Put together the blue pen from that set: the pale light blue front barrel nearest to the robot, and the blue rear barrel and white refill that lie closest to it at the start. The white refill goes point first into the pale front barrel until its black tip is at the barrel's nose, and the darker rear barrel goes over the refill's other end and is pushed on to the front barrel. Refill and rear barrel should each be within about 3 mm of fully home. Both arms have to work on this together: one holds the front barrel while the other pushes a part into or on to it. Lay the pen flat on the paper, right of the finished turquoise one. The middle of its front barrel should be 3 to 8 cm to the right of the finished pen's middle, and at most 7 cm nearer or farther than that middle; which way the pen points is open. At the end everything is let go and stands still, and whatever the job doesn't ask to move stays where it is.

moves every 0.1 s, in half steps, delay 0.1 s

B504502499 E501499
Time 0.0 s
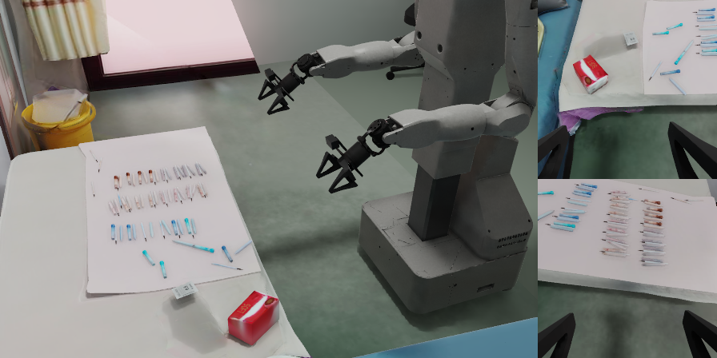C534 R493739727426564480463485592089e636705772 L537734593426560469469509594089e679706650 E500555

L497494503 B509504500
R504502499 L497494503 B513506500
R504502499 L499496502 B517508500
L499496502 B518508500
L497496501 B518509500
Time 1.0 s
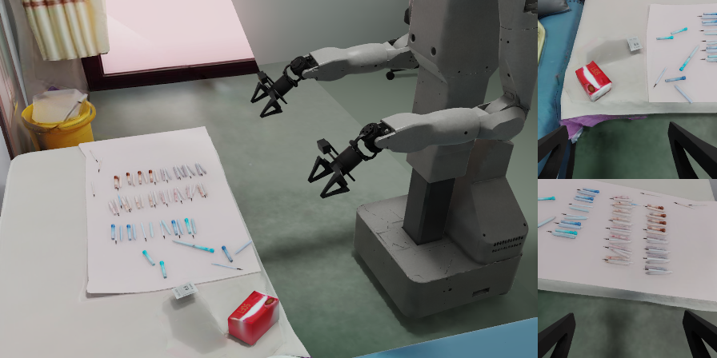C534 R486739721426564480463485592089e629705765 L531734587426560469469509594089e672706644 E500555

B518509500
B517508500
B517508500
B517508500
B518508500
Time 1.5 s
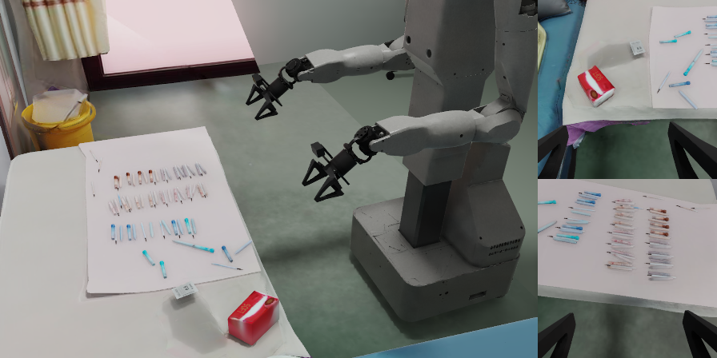C534 R481739717426564480463485592089e625705761 L526734583426560469469509594089e668706640 E500555

B518508500
B518509500
B518509500
B518509500
B518508500
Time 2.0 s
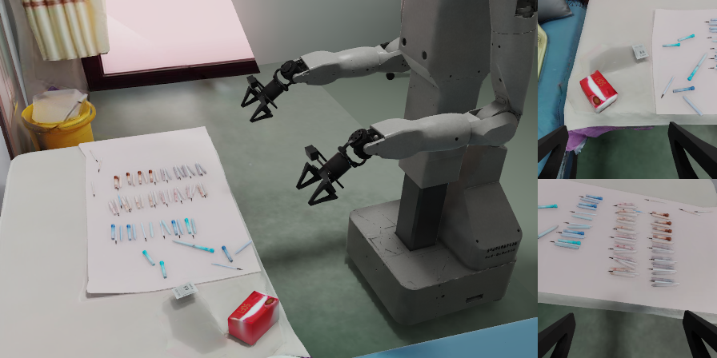C534 R477739713426564480463485592089e620705757 L522734578426560469469509594089e664706636 E500555

B518508500
B518508500
B518508500
B518509500
B518509500
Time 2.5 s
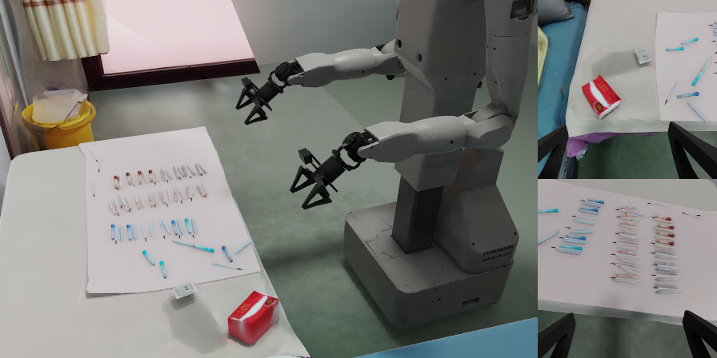C534 R473739708426564480463485592089e616705753 L517734574426560469469509594089e659706631 E500555

B517509500
B517508500
B517508500
B518508500
B518508500
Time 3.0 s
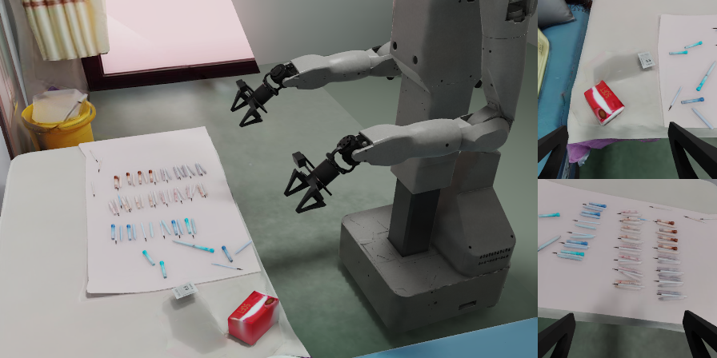C534 R468739704426564480463485592089e611705748 L513734570426560469469509594089e655706627 E500555

B518508500
B518508500
B518509500
B518509500
B518509500
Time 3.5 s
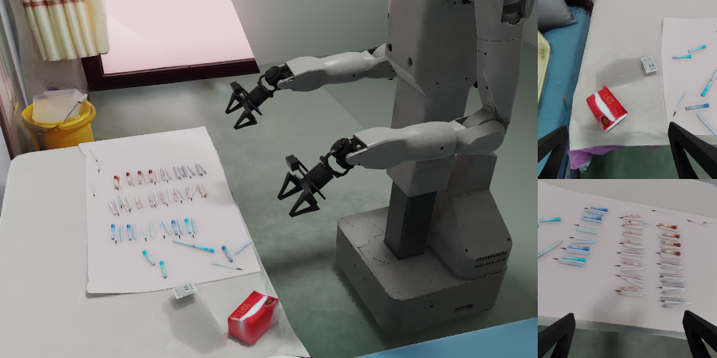C534 R464739700426564480463485592089e607705744 L509734566426560469469509594089e650706623 E500555

B518508500
B518508500
B517508500
B517508500
B517508500
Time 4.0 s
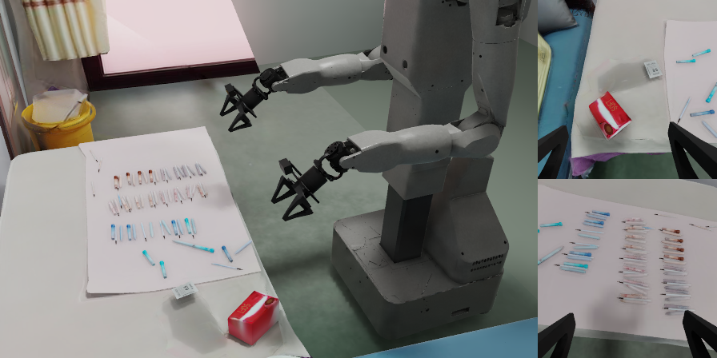C534 R459739696426564480463485592089e602705740 L504734561426560469469509594089e646706619 E500555

B518508500
B518509500
B518509500
B518509500
B518508500
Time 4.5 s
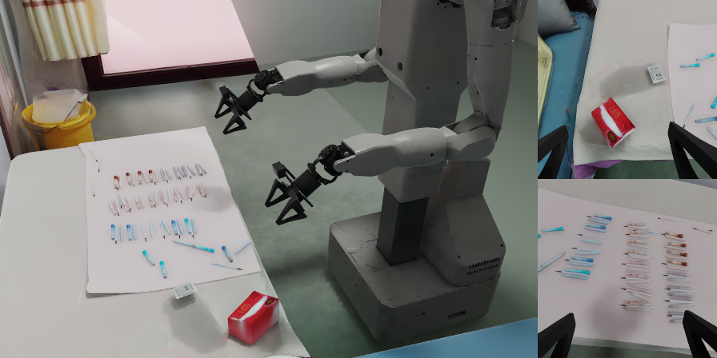C534 R455739691426564480463485592089e598705736 L500734557426560469469509594089e641706614 E500555

B518508500
B518508500
B518508500
B518509500
B518509500
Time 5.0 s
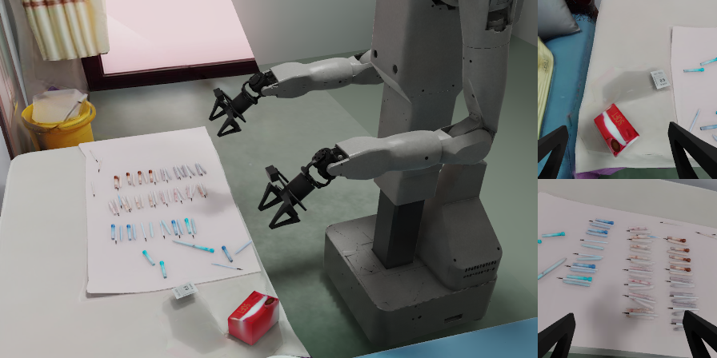C534 R450739687426564480463485592089e594705731 L495734553426560469469509594089e637706610 E500555

B518509500
B518508500
B518508500
B517508500
B517508500
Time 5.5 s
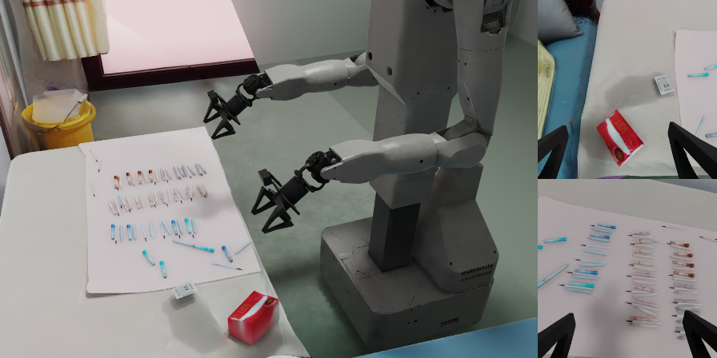C534 R446739683426564480463485592089e589705727 L491734549426560469469509594089e632706606 E500555

B517508500
B518508500
B518509500
B518509500
B518509500
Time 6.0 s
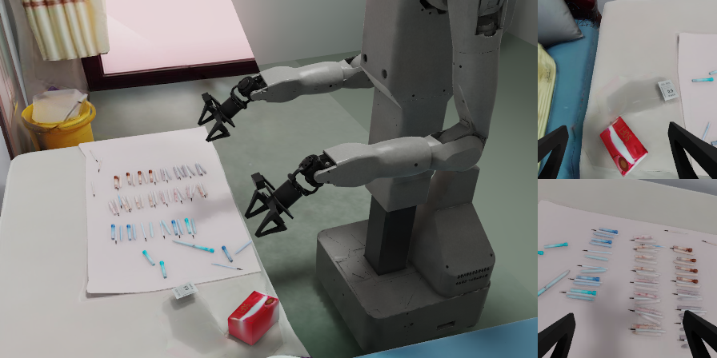C534 R442739679426564480463485592089e585705723 L487734545426560469469509594089e628706602 E500555

B518508500
B518508500
B518508500
B518508500
B518509500
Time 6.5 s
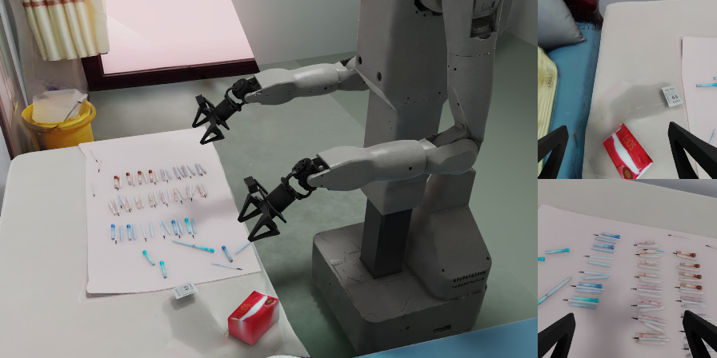C534 R437739674426564480463485592089e580705719 L482734540426560469469509594089e624706597 E500555

B518509500
B518509500
B518508500
B517508500
B517508500
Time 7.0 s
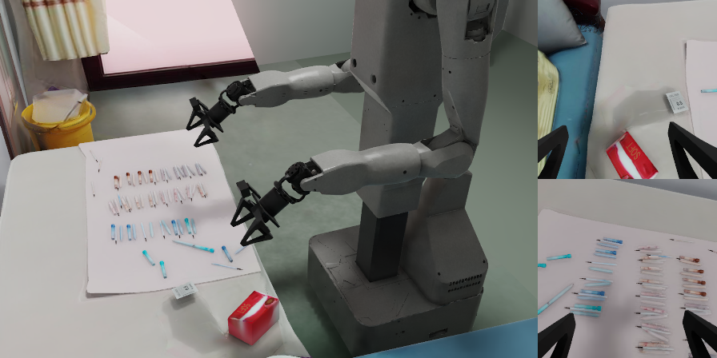C534 R433739670426564480463485592089e576705714 L478734536426560469469509594089e619706593 E500555

B517508500
B518508500
B518508500
B518509499
B518509500
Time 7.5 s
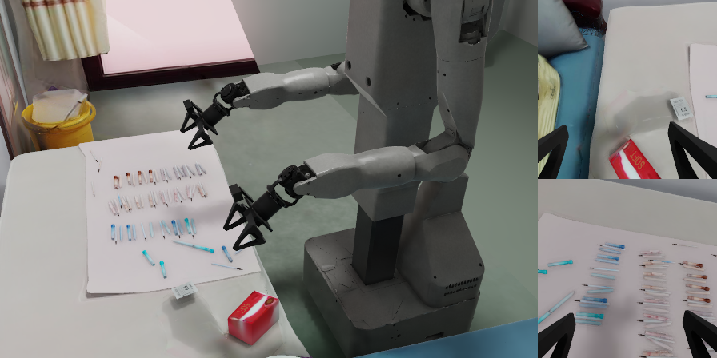C534 R428739666426564480463485592089e572705710 L473734532426560469469509594089e615706589 E500555

B518509500
B518508500
B518508500
B518508500
B518508500
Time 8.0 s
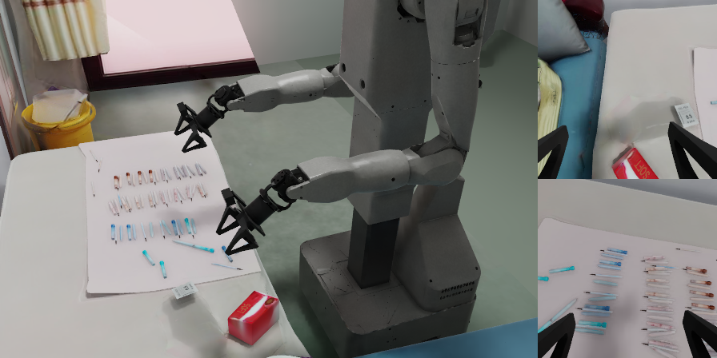C534 R424739662426564480463485592089e567705706 L469734527426560469469509594089e610706585 E500555

B518509500
B517509500
B517509500
B517508500
B518508500
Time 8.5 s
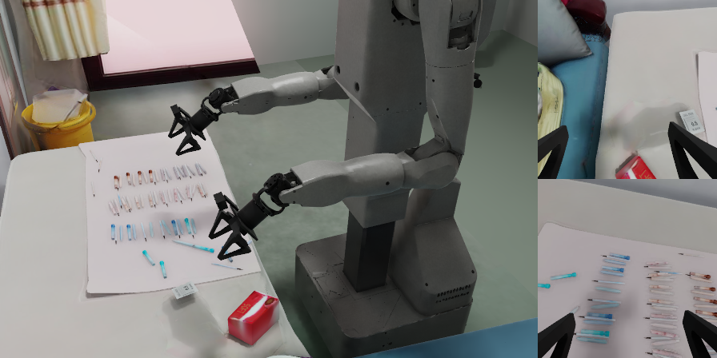C534 R420739657426564480463485592089e563705702 L464734523426560469469509594089e606706580 E500555

B513506500
B509504500
B505503500
hold
hold
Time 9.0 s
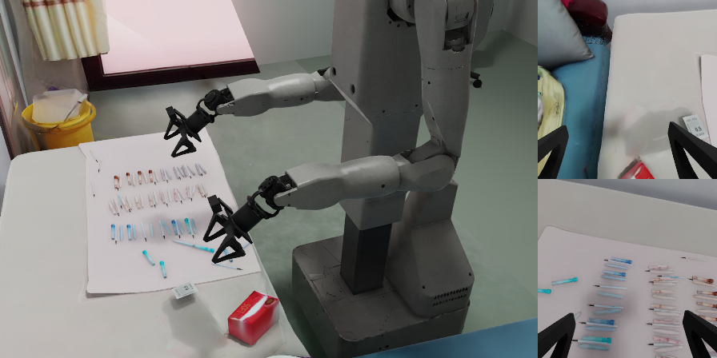C534 R417739655426564480463485592089e560705699 L462734520426560469469509594089e603706577 E500555

hold
hold
R501512496507486498460 L503514522493514495460
R500524494513472498460 L506528543489528490460
R497530501520466499460 L510538548486536486460
R490528516521468501463 L516540538483534487465
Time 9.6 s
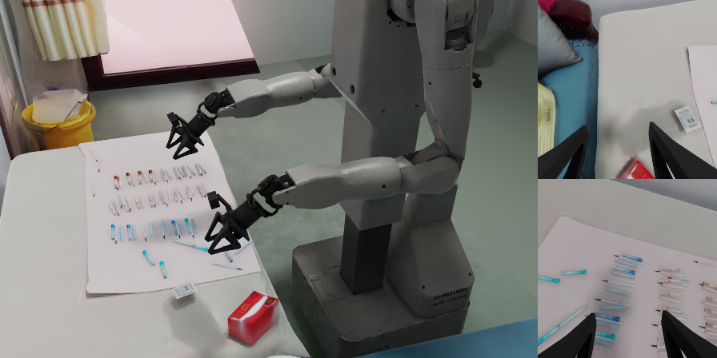C534 R419743651430567474451482585046e557704705 L461737528424561477482514597046e606705572 E500555

R490524509519466501478 L515538535481534487481
R494524504519466501493 L511538540483534487495
R495526502519466501500 L508536541485534488500
R492526504519466501500 L508532537483534487500
R490524505519468501500 L505528534483534489500
